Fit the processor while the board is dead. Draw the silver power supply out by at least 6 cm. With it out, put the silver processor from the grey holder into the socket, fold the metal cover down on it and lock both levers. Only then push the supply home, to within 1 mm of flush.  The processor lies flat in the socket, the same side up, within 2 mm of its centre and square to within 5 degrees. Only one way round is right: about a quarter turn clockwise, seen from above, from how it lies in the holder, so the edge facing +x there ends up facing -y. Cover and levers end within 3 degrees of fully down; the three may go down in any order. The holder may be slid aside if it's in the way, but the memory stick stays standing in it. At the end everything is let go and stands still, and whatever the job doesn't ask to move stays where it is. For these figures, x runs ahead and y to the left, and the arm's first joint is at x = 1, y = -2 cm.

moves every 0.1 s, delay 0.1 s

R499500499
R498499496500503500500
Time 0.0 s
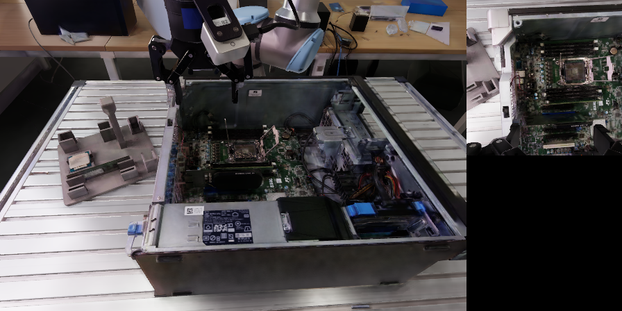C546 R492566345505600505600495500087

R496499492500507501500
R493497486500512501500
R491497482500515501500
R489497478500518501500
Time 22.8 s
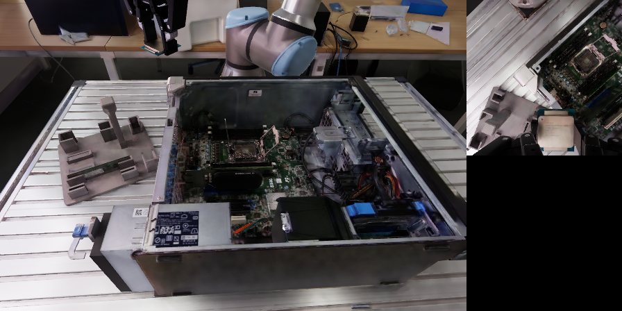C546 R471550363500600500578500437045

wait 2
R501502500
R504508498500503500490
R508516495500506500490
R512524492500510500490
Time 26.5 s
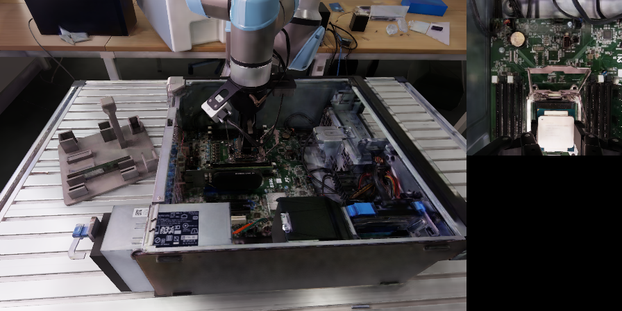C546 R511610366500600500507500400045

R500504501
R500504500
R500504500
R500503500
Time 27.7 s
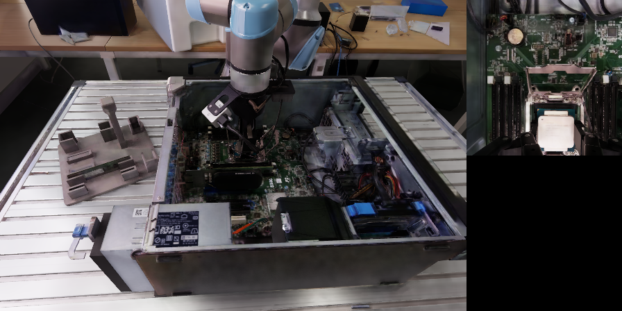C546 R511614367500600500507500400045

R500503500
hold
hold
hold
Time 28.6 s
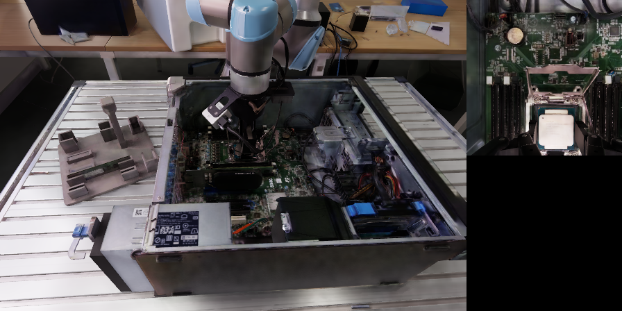C546 R511614367500600500507500400050

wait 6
R500498501
R500497501
R500495501
R500494501
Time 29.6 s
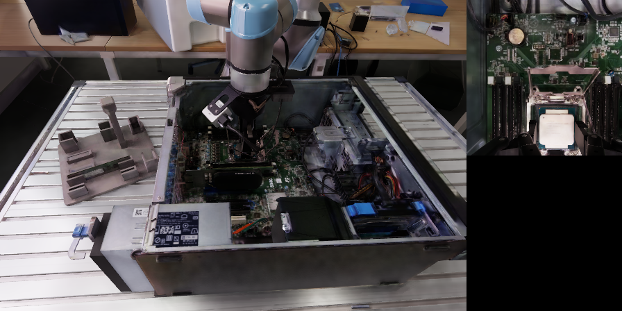C546 R511614367500600500507500400050

R501487501
R503483501
R508479500
R513479499
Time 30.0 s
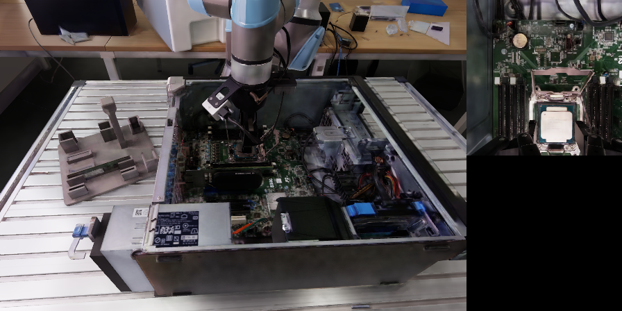C546 R512608367500600500507500400050

R510486499
R505494500
hold
hold
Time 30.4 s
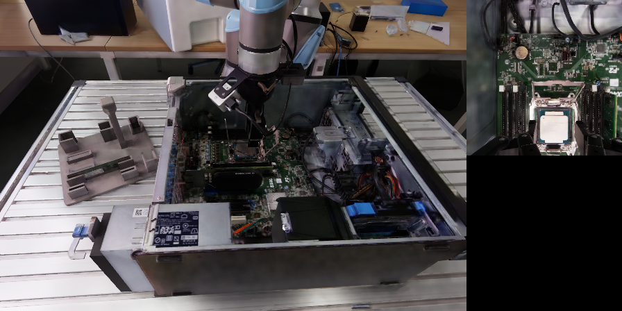C546 R514604367500600499507499400050

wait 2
R510493500501500500460
R520485500501500500460
R531477498500500501460
R535475498499500501468
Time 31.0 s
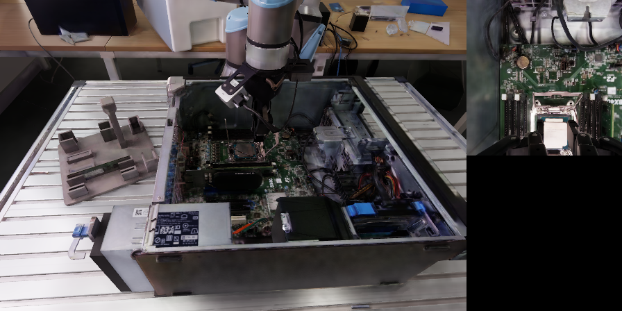C546 R519601367500600500507500400023

R529484497500500500485
R520493498500500500492
R515501499
R516501499
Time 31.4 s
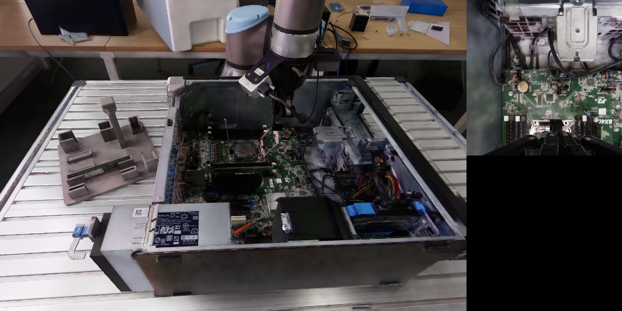C546 R529596367500600500507500400000

R514504498
R513505498
R508509498
R504512499
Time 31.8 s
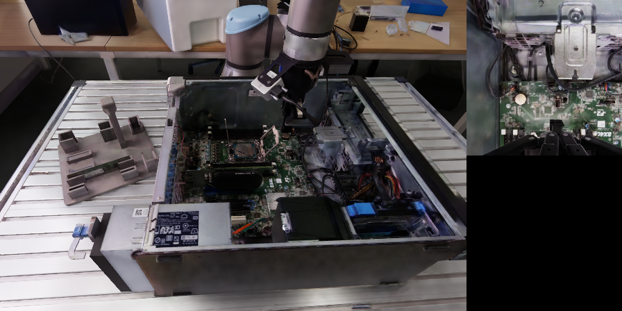C546 R534597367500600500507500400000

R495512499
R491510498
R486507496
R486505496
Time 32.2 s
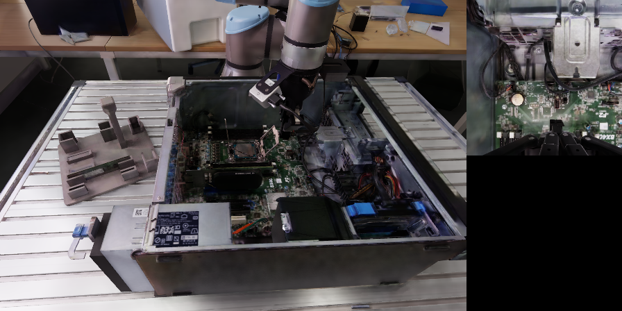C546 R532601366500600500507500400000

R485502495
R485502496
R485501495
R484500494
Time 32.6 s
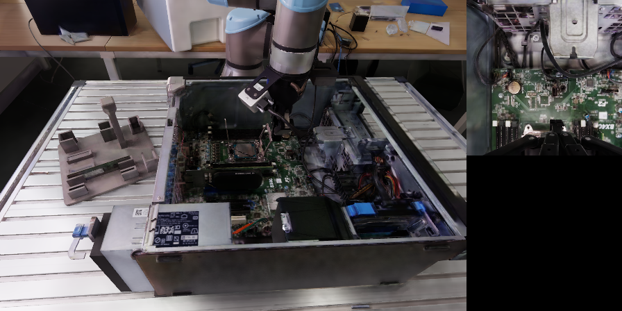C546 R527602364500600500507500400000

R485500494
R485500493
R485500492
R485500492
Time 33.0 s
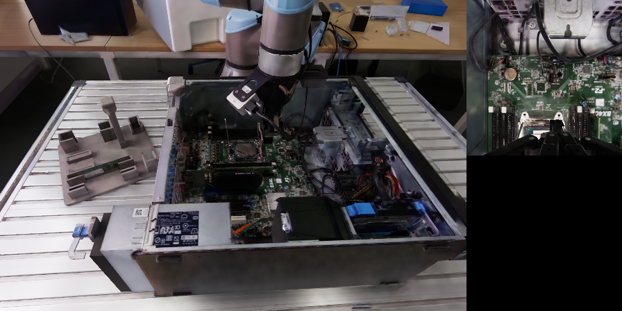C546 R522603362500600500507500400000

R485500492
R486500491
R486501491
R486502491
